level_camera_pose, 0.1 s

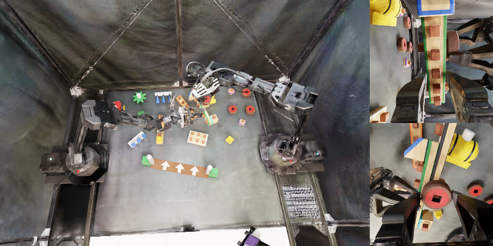R 97 879 525, -2 100 -4, 80 4 60, 51. L 80 909 474, 93 0 37, -1 -100 1, 31. Camera 1033, 0 91 42, 100 0 0
R524720381498600496580504560051 L520727369593500537499400501031

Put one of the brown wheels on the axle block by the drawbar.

R524720381498600496580504560011 L520727369593499537499400501000
